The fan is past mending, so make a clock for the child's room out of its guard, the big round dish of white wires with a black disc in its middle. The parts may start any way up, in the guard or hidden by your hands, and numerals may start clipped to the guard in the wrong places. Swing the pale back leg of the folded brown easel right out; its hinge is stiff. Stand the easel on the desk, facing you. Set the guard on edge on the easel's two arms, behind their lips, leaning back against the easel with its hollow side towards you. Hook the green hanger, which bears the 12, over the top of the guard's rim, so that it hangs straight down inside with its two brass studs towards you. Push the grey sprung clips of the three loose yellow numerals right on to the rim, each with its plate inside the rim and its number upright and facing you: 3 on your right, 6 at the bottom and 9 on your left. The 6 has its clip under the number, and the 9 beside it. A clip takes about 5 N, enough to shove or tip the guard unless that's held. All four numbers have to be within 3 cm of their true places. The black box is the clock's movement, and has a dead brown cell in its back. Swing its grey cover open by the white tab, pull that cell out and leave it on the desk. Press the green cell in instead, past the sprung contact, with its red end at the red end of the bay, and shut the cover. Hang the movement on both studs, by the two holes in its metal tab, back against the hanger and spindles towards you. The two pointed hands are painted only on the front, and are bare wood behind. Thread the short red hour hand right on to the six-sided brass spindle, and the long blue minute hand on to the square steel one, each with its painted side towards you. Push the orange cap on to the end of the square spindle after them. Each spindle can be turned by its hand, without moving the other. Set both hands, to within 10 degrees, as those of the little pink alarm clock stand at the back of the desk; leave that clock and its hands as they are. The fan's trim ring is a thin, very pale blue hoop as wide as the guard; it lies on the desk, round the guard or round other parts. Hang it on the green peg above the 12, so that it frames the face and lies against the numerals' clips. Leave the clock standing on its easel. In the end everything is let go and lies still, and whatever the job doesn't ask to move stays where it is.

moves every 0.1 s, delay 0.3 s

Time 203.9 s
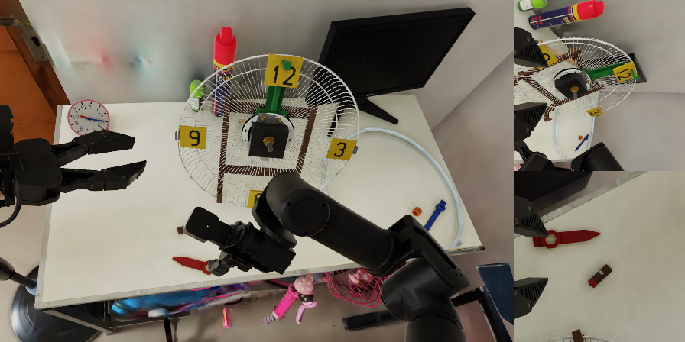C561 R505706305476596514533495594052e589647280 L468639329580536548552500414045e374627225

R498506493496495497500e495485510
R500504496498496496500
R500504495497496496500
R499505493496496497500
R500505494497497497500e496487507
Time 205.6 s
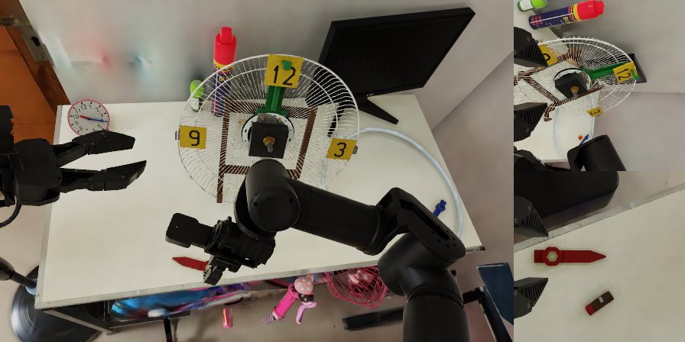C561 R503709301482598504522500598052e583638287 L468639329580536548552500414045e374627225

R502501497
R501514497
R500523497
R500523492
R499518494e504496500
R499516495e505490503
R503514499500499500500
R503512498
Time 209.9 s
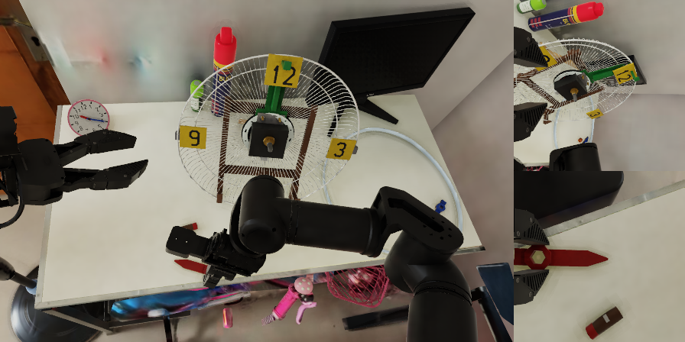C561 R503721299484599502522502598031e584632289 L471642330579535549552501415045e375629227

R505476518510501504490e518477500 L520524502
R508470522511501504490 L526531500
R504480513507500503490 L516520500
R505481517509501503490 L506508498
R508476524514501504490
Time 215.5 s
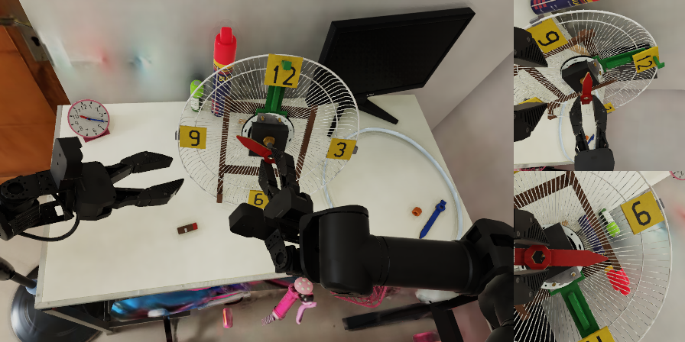C561 R529667351484533593547419536031e614622273 L482656331580536548552500414045e380637232

R501507512
R500507512
R501507512
R500507510
R500506507
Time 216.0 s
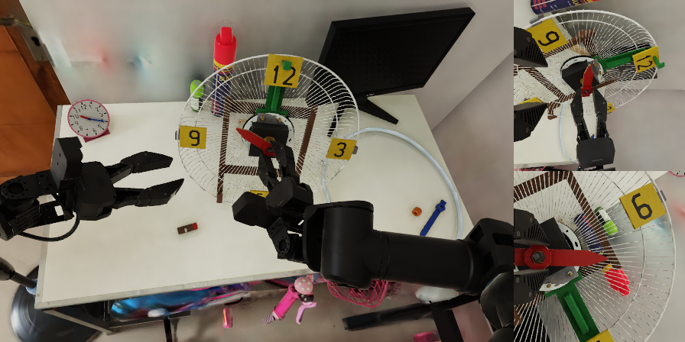C561 R530669357483533593547420537031e614622273 L482656331580536548552500414045e380637232

R500505506
R500504506
R500503507
R500503507
R500502504500502505490
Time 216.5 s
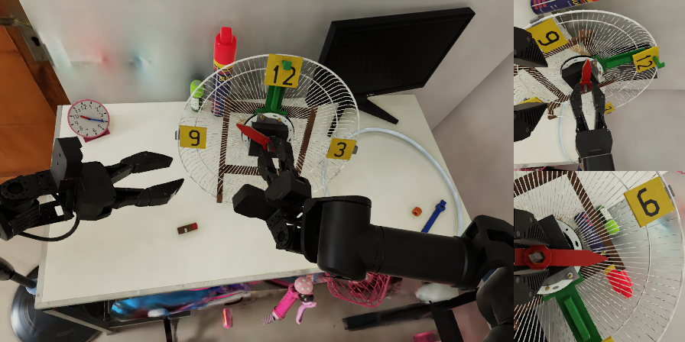C561 R530671361483533593547420537031e613623274 L482656331580536548552500414045e380637232

R500501501500505510490
R501501500500506512490
R501501501500506512490
R501502501500506513490
R501502501500506513490
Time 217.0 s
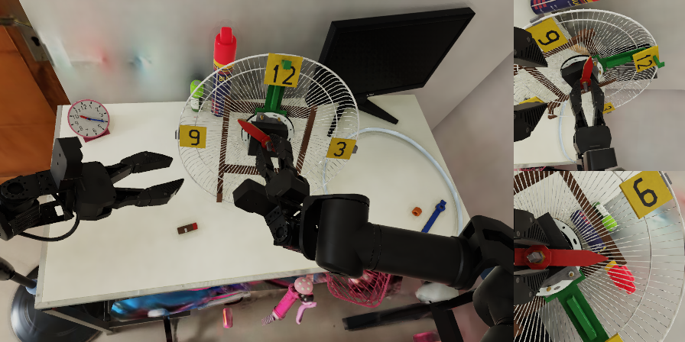C561 R530671362484531594558426535031e613625273 L482656331580536548552500414045e380637232

R501502501499506512490
R501501501499506512490
R501501501500505511490
R501501500500505509490
R501501500499505508490
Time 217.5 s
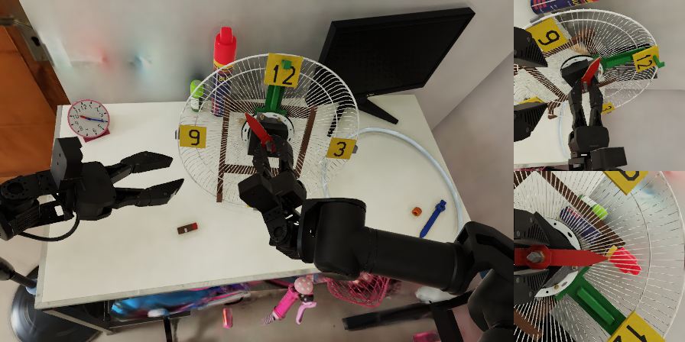C561 R530671362487529595577442528031e613629272 L482656331580536548552500414045e380637232

R500501501499504508490
R500501501500502505490
hold
R501501500501497494490
R501501500501495488490
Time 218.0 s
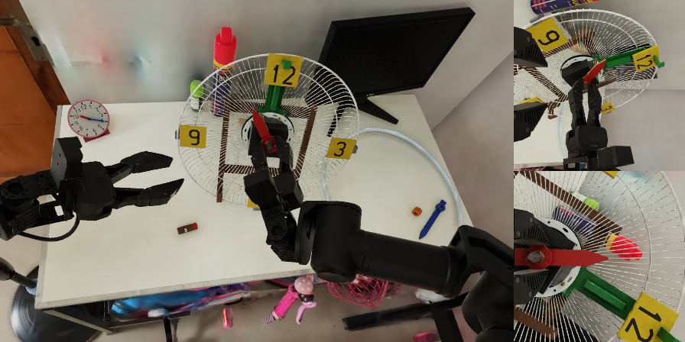C561 R530671362490528596586454522031e612631272 L482656331580536548552500414045e380637232

R501501500500494486490
R501501501500493486490
R501501501500494487490
R501501500500495488490
R501501500500495489490
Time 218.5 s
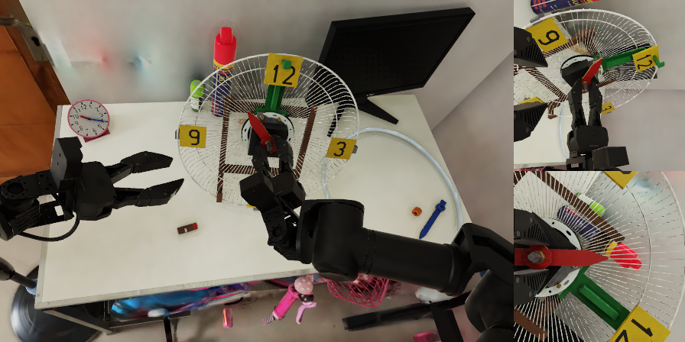C561 R530672362487529595574439529031e613629272 L482656331580536548552500414045e380637232

R501501500500496490490
R501501500500498494490
hold
hold
hold
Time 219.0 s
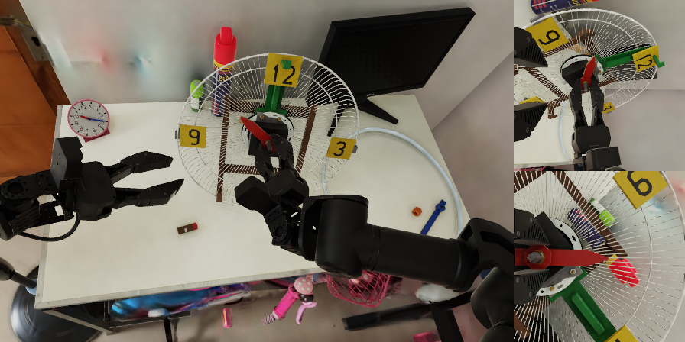C561 R530672362485531594561428534031e613626273 L482656331580536548552500414045e380637232

hold
hold
R500501500500500500521
R500501500500500500521
R500501500500500500519
R500500500500500500508
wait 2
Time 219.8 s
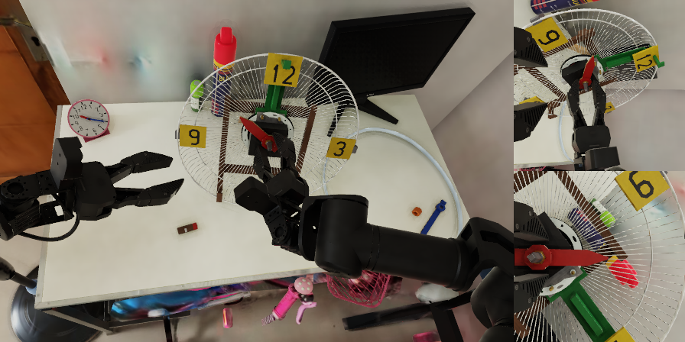C561 R530672362485531594560428534049e613626273 L482656331580536548552500414045e380637232

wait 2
R502495486
R503490472
R503488470
R512498478502506505493
R521508484504512509493
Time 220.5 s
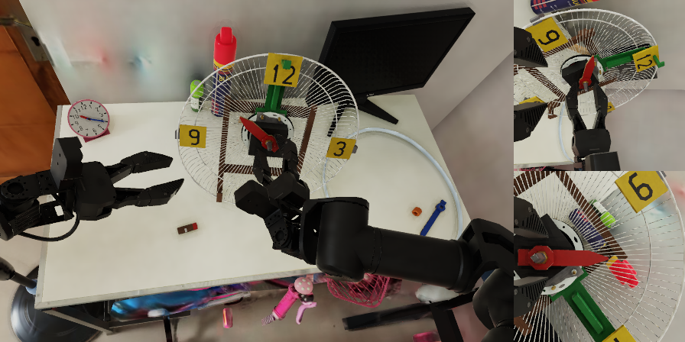C561 R531670357485531594560428533051e614626272 L482656331580536548552500414045e380637232

R526521490502514509494
R529524496502515509500
R531521499503517509500
R530522498503517509500
R531518497500517508500
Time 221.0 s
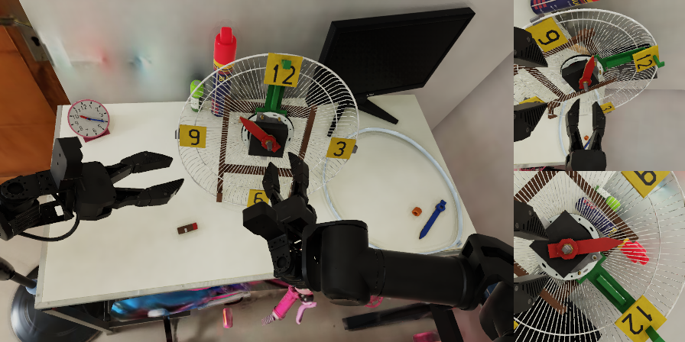C561 R541672351500524597575435515044e616629268 L482656331580536548552500414045e380637232

R534514496498518507500e499515493
R535508496496517506500e502510492
R537509495494517506500
R525503498496511504500
R529508496494512504500
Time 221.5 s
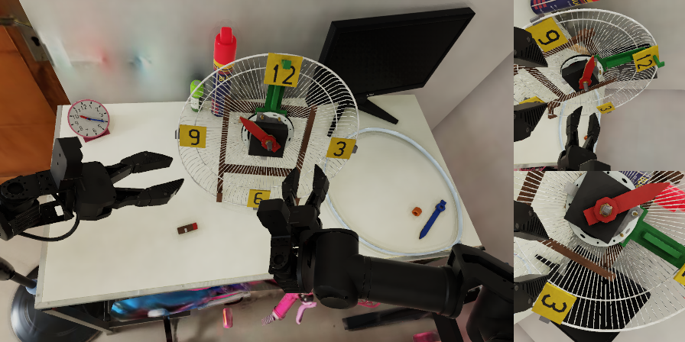C561 R557680349527526593583446491044e615638264 L482656331580536548552500414045e380637232

R535509496493513504500
R532509496494512504500
R532510497494510504500
R535512498492510505500
R538509500492510504500
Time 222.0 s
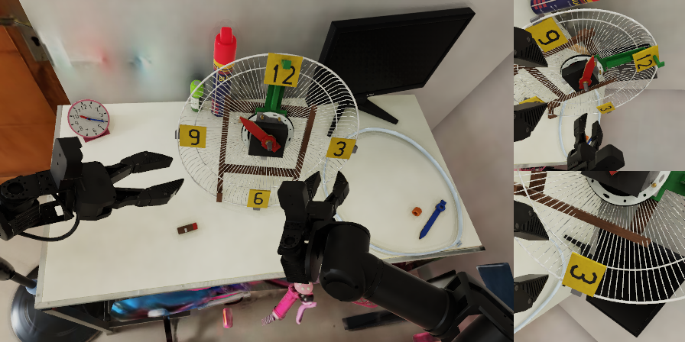C561 R571682348543536583583449479044e615650254 L482656331580536548552500414045e380637232

R537510501493509505500
R536512501493508506500
R538512502494508506500
R527507502496506503500
R526508501496505503500
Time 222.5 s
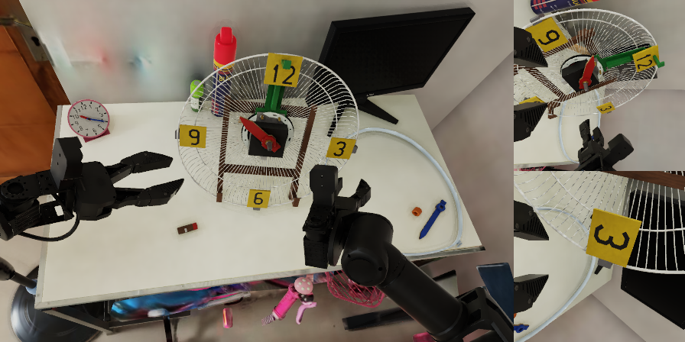C561 R588688348550552570585454474044e617651249 L482656331580536548552500414045e380637232

R530511502495505505500
R539511502495507505500
R527508501497505504500e505495496
R527508501497505504500e505495495
R531512500496506506500
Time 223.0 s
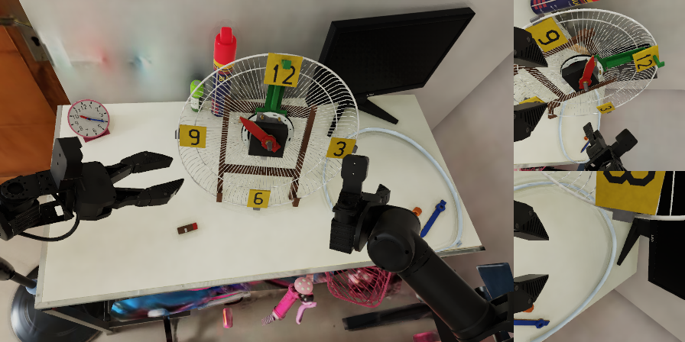C561 R603694349550562560586460469044e621646248 L482656331580536548552500414045e380637232

R538511501496507506500
R527506501498505504500
R527506500499505505500
R531509499498506507500
R540509499498508507500
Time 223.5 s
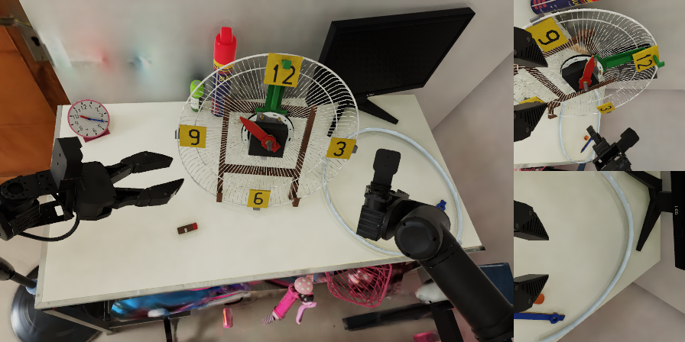C561 R616699350549570552587466464044e624641245 L482656331580536548552500414045e380637232

R528505500499505505500
R528504499500505505500
R532506499500507507500
R540507498500509507500
R528504498500506505500
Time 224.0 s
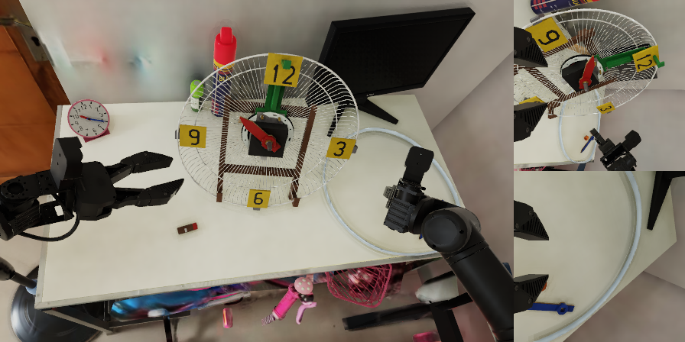C561 R629703350544577547587477457044e627637243 L482656331580536548552500414045e380637232

R528504498500506505500
R532506499500507508500
R538505498500508508500
R528502498500506505500
R523500499501505504500
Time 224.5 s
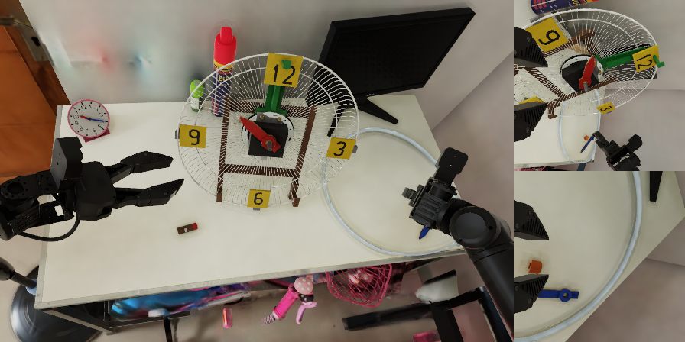C561 R645707349538582542584488447044e629634242 L482656331580536548552500414045e380637232

R520501500501505504500
R520500499500505503500
R515500500500503503500
R513499500501503503500
R511499499501503502500
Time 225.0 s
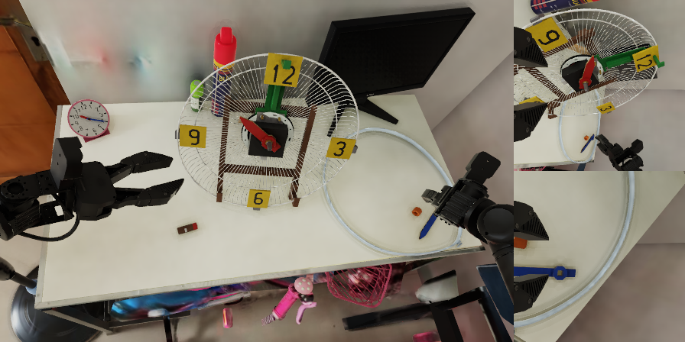C561 R657709348535585538579495439044e629633243 L482656331580536548552500414045e380637232

R509499500
R508500500500502501500
R508499500
R507499500500502502500
R506500499
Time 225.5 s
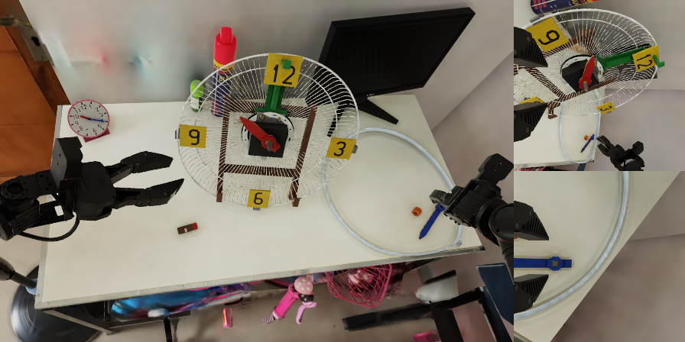C561 R662709347534586538577498436044e629632244 L482656331580536548552500414045e380637232

R504499501
hold
hold
hold
hold
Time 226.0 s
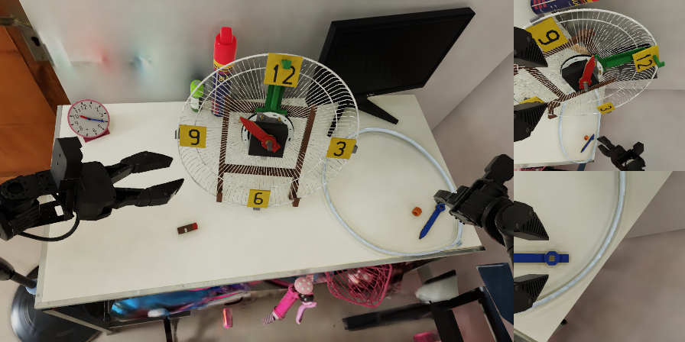C561 R664709347532587537576499435044e628632246 L482656331580536548552500414045e380637232

R505510504
R508519508
R505520506
R503515507
R504512506
R503512506501500500500
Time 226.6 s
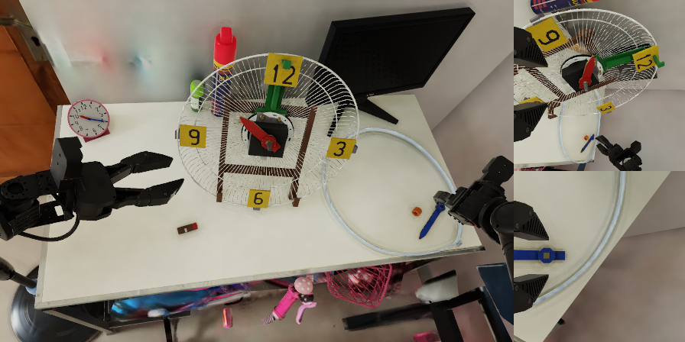C561 R666715349533587537576499435044e626635249 L482656331580536548552500414045e380637232

R503509505
R501506503
R501504503
R501505503
R501506502
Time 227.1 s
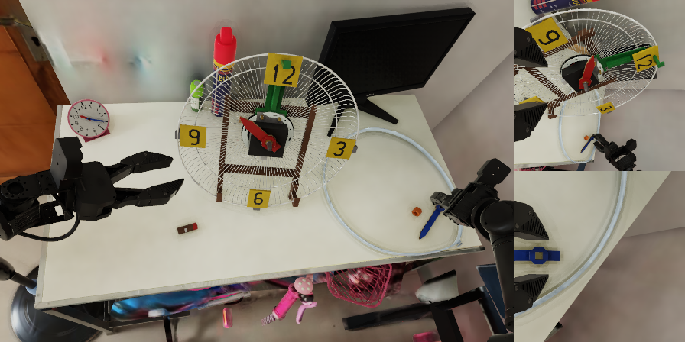C561 R668720351533587538576499435044e623637253 L482656331580536548552500414045e380637232

R501506503
R502506503
R500504502
R499502501500500501460
R499501501500500501460
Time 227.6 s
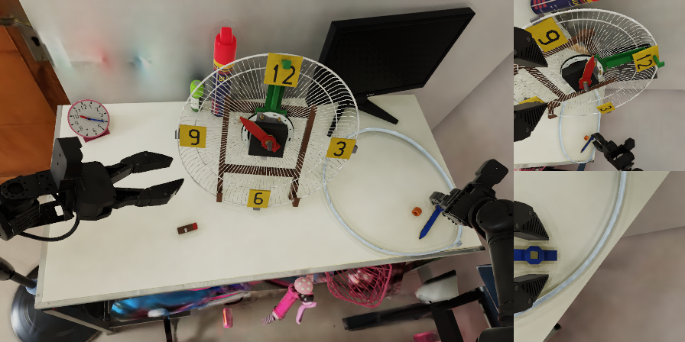C561 R669722353533586538576499435044e622638255 L482656331580536548552500414045e380637232

R500501500500500500466
R499502499500500500477
R499502499500500500477
R499502499500500500477
R499502499
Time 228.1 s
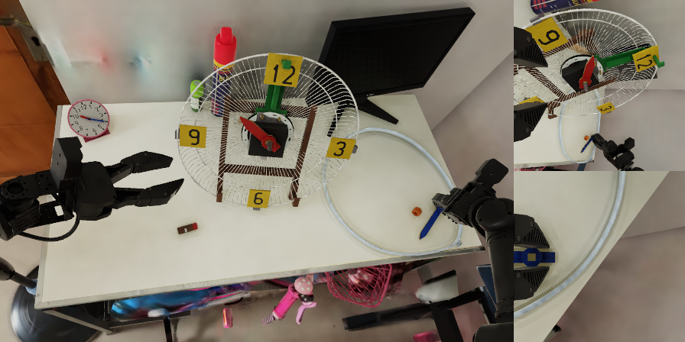C561 R669722353533586538576500435023e621638256 L482656331580536548552500414045e380637232

R499502498
R499502498
R499502498
R499502499
R500502499
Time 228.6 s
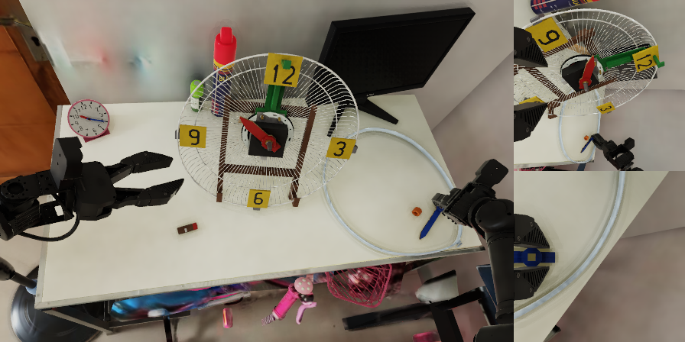C561 R669722353533586539576500435023e621638255 L482656331580536548552500414045e380637232

R499502499
R499502499
R499502499
R499502499
R499502499
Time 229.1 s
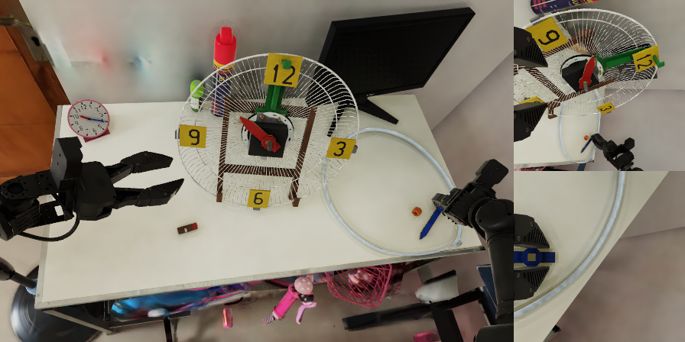C561 R670722353533586539576500435023e623637253 L482656331580536548552500414045e380637232

R499502499
R499502499
R497482498
R495463498
R485453499505495502490
R470457497508491505490
R465470489507489504490
R476483491505492501490
R469482490506490503490
R458473492509487504490
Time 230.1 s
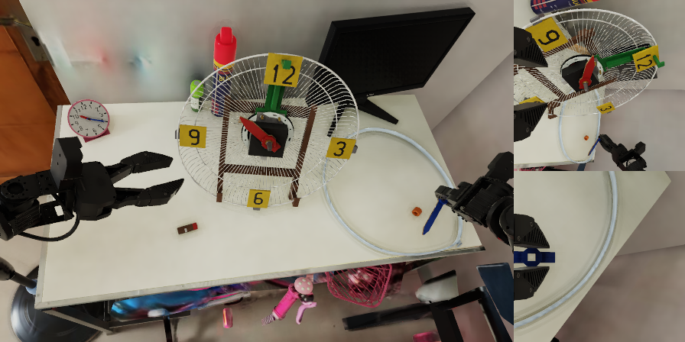C561 R658705352523585548581511442023e629631242 L482656331580536548552500414045e380637232

R454466494511486504490
R454465496512485503490
R456466497512485502490
R459469497513485500490
R461470498513485499490
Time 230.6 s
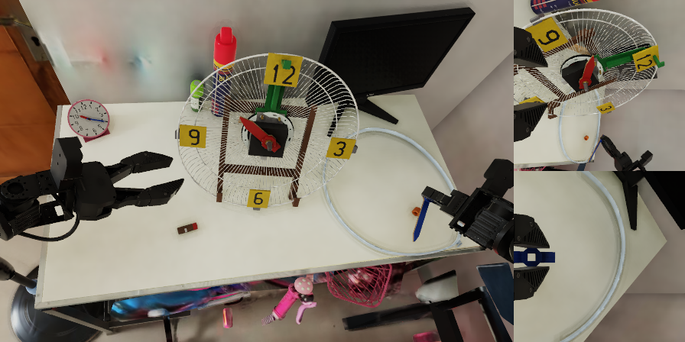C561 R638693348506577563591522465023e631636226 L482656331580536548552500414045e380637232

R464475497513486498490
R467477498513487497490e490517481
R479486498508493499490e493512488
R477485500509492499490
R471481501513488497490
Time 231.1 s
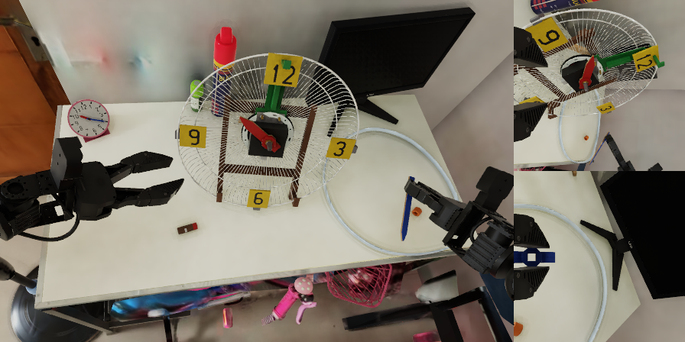C561 R618680346489562578597524495023e627643214 L482656331580536548552500414045e380637232

R467485497513487496490
R467488497513488495490
R466490497513488495490
R465492496513487494490
R466494496513488493490
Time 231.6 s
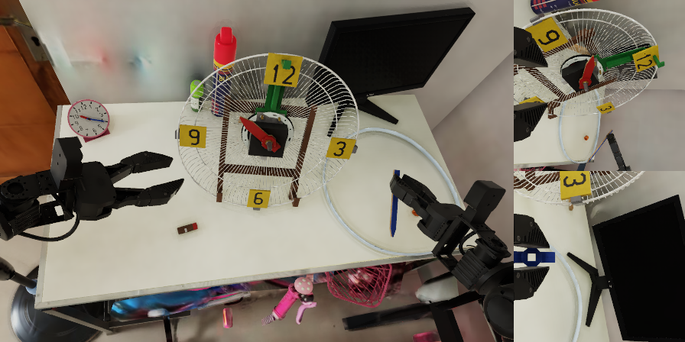C561 R605673346477546586597517517023e623648206 L482656331580536548552500414045e380637232

R466496496513489492490e490509490
R465498496512489492490e491509493
R465496497512488492490
R466496497513488492490
R468500497512489491490
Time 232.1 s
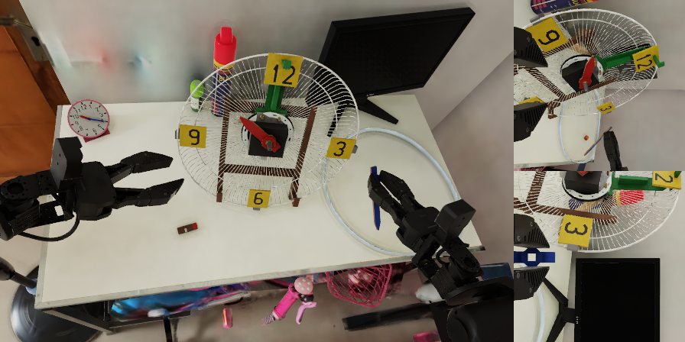C561 R589671344464530588592497539023e620651200 L482656331580536548552500414045e380637232

R468501497511489491490
R467499498511488490490
R468499499510489488490
R468498500510490487490
R468496500510491486490
